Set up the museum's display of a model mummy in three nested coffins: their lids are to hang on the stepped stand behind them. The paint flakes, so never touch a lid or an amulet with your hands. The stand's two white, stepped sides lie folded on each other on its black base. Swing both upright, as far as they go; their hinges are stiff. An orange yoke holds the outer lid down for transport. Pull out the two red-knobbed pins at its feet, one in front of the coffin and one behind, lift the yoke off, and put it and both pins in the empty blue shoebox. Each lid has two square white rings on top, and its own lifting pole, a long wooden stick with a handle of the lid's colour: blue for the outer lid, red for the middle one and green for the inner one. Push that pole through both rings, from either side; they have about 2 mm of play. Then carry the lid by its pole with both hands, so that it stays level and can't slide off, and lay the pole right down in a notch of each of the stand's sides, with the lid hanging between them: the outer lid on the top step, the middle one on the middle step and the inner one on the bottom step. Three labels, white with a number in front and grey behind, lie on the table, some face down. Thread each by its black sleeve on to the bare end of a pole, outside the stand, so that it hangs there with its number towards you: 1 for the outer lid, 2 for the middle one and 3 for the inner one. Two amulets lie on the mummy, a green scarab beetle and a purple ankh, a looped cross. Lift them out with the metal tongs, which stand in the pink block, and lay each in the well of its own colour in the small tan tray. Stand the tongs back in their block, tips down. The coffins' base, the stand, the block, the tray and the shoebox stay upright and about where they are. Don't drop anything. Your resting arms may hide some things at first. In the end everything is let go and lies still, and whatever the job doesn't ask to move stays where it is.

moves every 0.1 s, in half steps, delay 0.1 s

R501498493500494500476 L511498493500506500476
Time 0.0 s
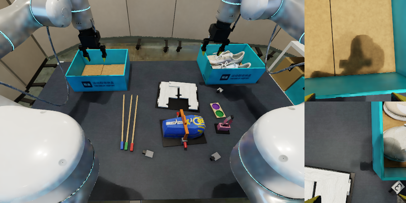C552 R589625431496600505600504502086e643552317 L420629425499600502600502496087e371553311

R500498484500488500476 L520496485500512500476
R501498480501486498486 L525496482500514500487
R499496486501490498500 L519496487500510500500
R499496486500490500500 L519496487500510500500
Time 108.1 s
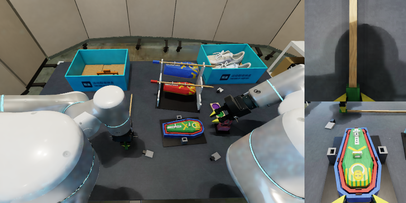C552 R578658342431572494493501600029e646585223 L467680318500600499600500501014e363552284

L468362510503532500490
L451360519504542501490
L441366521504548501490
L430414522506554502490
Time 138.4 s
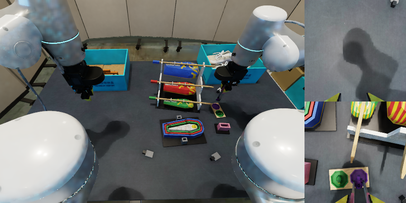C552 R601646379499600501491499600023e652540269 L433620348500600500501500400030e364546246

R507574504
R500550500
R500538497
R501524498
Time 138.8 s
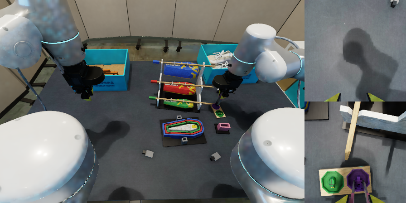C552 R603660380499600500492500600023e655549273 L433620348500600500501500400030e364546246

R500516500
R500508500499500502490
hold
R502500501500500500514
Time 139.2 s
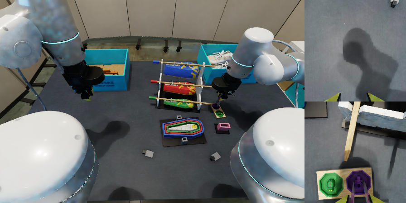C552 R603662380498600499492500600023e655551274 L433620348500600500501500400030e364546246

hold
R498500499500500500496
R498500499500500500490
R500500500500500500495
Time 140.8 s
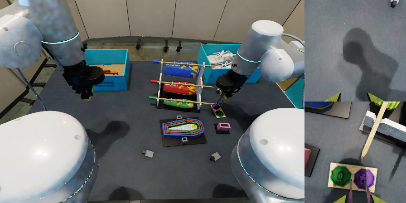C552 R603654374499600499465500594026e654546265 L433620348500600500501500400030e364546246

R492476410502418501500
R490476411500420500500
R492476410500420500500
R490476409500420500500
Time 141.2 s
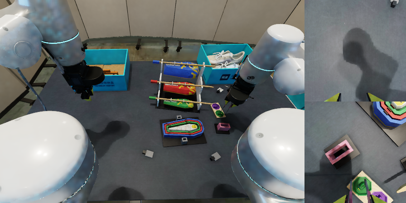C552 R603649357500600499416500554026e650545245 L433620348500600500501500400030e364546246

R492478410500422500500
R493500437500448500500
R494522464500478500500
R494520485500490500500e495494493
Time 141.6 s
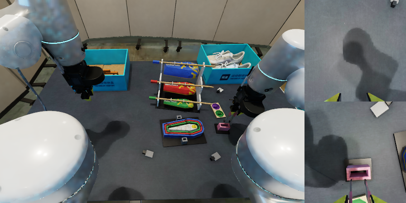C552 R602648343501600499401501510026e644544228 L433620348500600500501500400030e364546246

R497506495e496488499
hold
hold
hold
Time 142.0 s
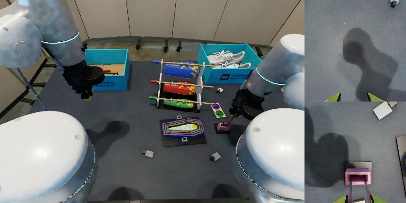C552 R601649342501600499400501508026e644544227 L433620348500600500501500400030e364546246

R500506500
R500510500
R501522498
R501530498e504492517
R498538499e506490521
R502544494
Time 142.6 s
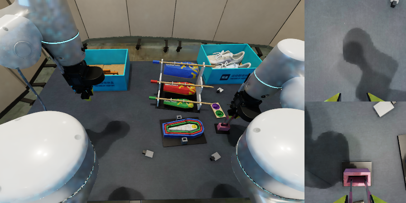C552 R601653343500600500400500507026e645544229 L433620348500600500501500400030e364546246

R502542494
R499538494
R500524497e505490519
R500516497e500480518
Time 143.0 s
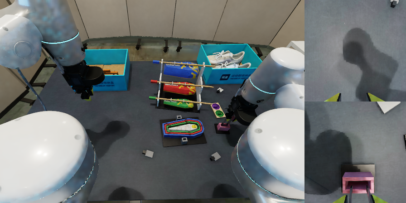C552 R601660342501600500400501507027e646545232 L433620348500600500501500400030e364546246

R504510495
R503506497
R503502500499502502521
R503500500499502502521
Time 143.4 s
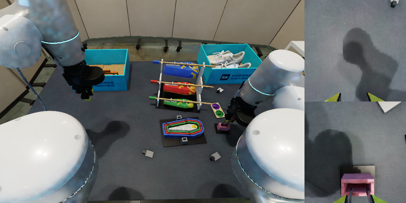C552 R601661342500600499400500507031e646543234 L433620348500600500501500400030e364546246

R503500500500500500512
hold
hold
hold
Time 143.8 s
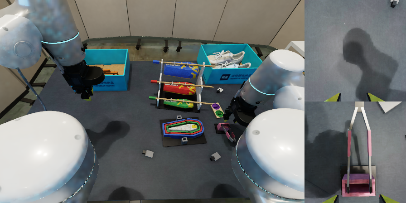C552 R602662342500600499400500508047e646543234 L433620348500600500501500400030e364546246

hold
hold
hold
hold
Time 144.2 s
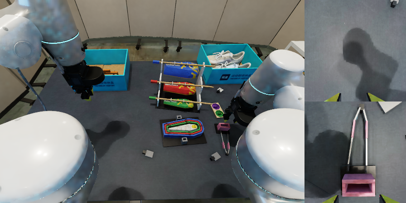C552 R602662342500600499400500508047e646543234 L433620348500600500501500400030e364547246

hold
R498502496503522500500 L529500509502518494511
R498502493506542499500 L557500516503536487511
R497504485506558499500 L595500524505554478506
R496504483507572501500e484476484 L615498530507566472500
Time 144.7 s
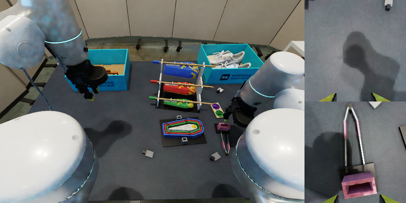C552 R602662341501600502405500530047e645543232 L440620350506600501483502401040e363550251

R495504481509576502500e482470485 L624496532510570472500
R499508476507574501500 L622496534513568472500
R496508476507576504500 L621498533516566472500
R495504481511576506500e483476486 L621500533519566471500
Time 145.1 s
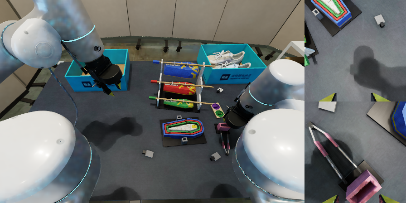C552 R601663338502600508437495578047e642540228 L464619356526597501439517423040e359564267

R494502482511574506500e482468493 L622498531524566471500
R500508474508574506500 L622498531526564472500
R497508479508574509500 L622500528529562472500
R495506481510576510500e485478493 L624500530531562471500e534606588
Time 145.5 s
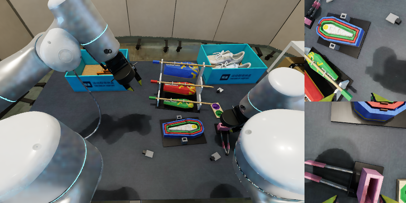C552 R601663335503599514491486599047e639537224 L487618363545589502417543465040e360582284

R496504483511574512500e485466503 L597500521523546478500
R498506477508572512500 L573500516516530484500
R498508477508574515500 L535500511509514492500
R497504482511574515500e484490484 L513502503
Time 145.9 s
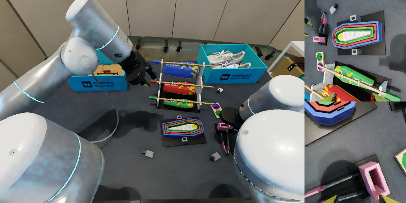C552 R601664332504598521548480586047e636534221 L504617367557582501418557498040e366596295

R495506481512574517500e485482490
R499508476510572516500
R499510476510574519500
R495508481515574520500e480508465
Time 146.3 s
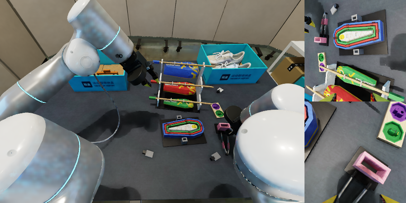C552 R600665329505596527588483544047e633535216 L505618367557582501418557499040e366598296

R497512479519572521500e477508465
R497520472519568521500
R495542465532550518500
R495560462544530510500e508522496
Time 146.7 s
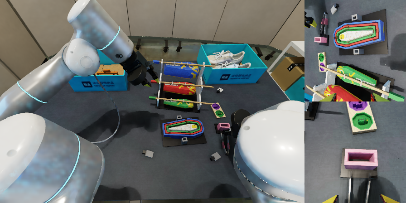C552 R600667326508591541600495493047e629539208 L505618367557582501418557499040e366598296

R497568453533516504500e516526506
R502554466524502496500
R505526488513498497500
R505508497e506502505
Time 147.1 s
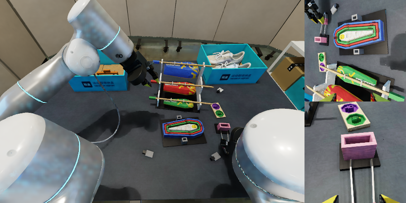C552 R598677320510579560599500483047e630544207 L505618367557582501418557499040e366598296

R506500502
R504500501
hold
hold
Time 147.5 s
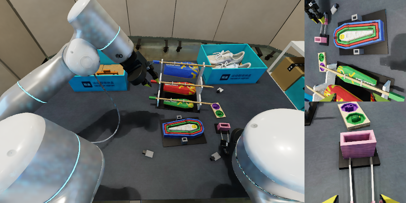C552 R599677319510579560599500483047e630544207 L505618367557582501418557499040e366598296

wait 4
R500504497501500498500
R499508494504500498500
R496514489e502504501
R497516487506502499500e505502504
R497518485507500498500
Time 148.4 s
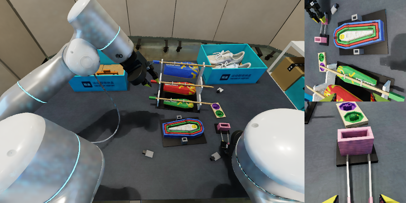C552 R599679318511577562598500482047e630545207 L505618367557582501418557499040e366598296

R493518486506498499500
R493514489
R495512491503500500500
R498506493
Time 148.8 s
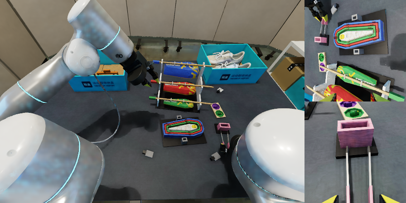C552 R599682316512575565599499483047e631546206 L505618367557582501418557499040e366598296

R494500498
R496500499500500500463
R496500499500500500463
R496500499500502500476
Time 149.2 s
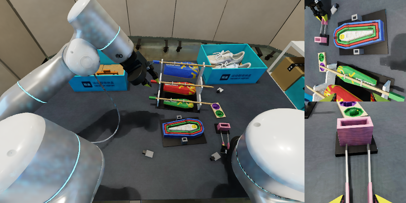C552 R599683315512574566599499483027e631546206 L505618367557582501418557499040e366598296

R498500499500502500491
R498500499500500500491
R500500500500500500491
hold
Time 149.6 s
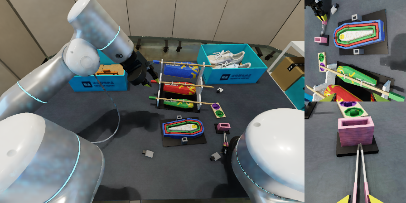C552 R598683315512574566598499483019e631545208 L505618367557582501418557499040e366598296

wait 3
R500492500493500502490
R500484500485500503490
R498476499476496504490
R494470495472496505490e526402613
R497468495468496504490e514388636
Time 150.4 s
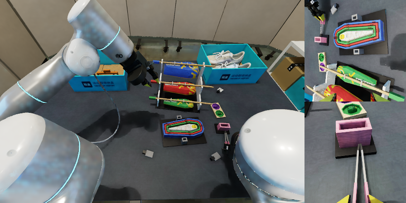C552 R599679316510582556598500481019e634534220 L505618367557582501418557499040e366598296

R498468493466498503490
R499466502463496503490
R501466506459496505490
R509470508458494504490
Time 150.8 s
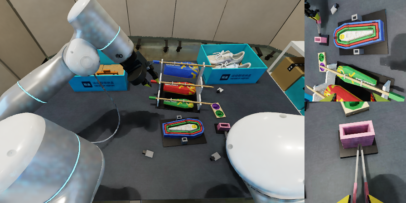C552 R597671317505593535598502481019e632512252 L505618367557582501418557499040e366598296

R516474506456496503490
R518476497455498501490
R515478479452504502490
R481462495458508510490
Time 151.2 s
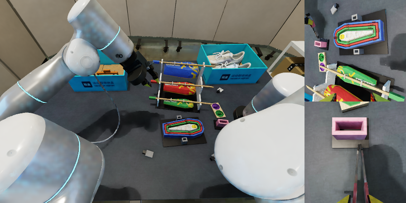C552 R602665320503600505599498485019e614494291 L505618367557582501418557499040e366598296

R479454532467500509490
R491454542468498507490e473482470
R501456543468498507490e492496491
R509456555469498506490
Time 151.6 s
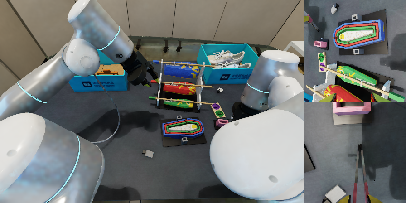C552 R599657318495596474598500482019e605487282 L505618367557582501418557499040e366598296

R512458551468496504490
R511468553466494503490e519524565
R512474557466494503490e535538573
R511484574469490506490
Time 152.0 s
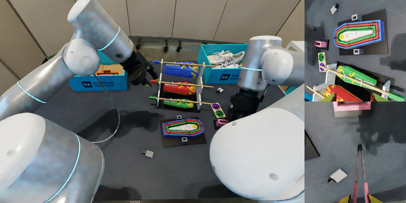C552 R599650324492585449599499483019e605489292 L505618367557582501418557499040e366598296

R515492580471488504490
R511500574471490504490e517562611
R511502571471490504490e519568602
R509510565481492505490
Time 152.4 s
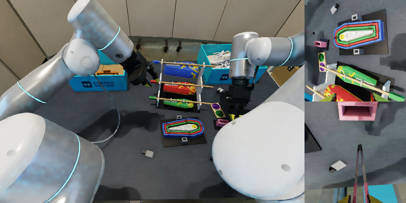C552 R601647333493570429599500490019e607499311 L505618367557582501418557499040e366598296

R508518553487496503490
R504518527494498501490
R504516511
R502508504
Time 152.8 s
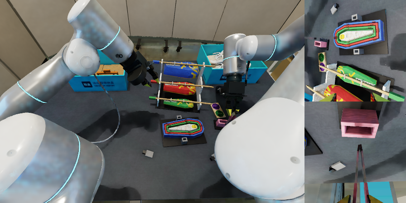C552 R601650341494563423600501493019e608507323 L505618367557582501418557499040e366598296

R502504501
hold
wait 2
R499502507500504500490
R498500512
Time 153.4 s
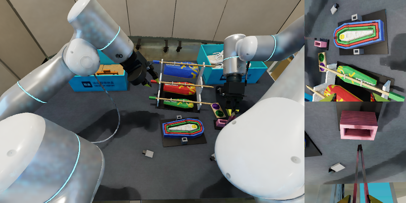C552 R602650342494564423600501493019e608507323 L505618367557582501418557499040e366598296

R499498520500508500490
R498496524502510501490
R501500524502510501490
R503502521502508501490
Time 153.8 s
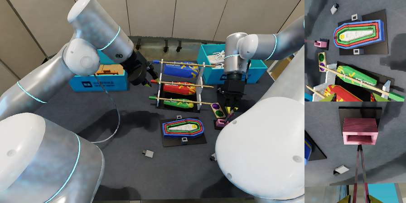C552 R601650345489564424599502487019e608509324 L505618367557582501418557499040e366598296

R503506513
R501508506
R499504502
hold
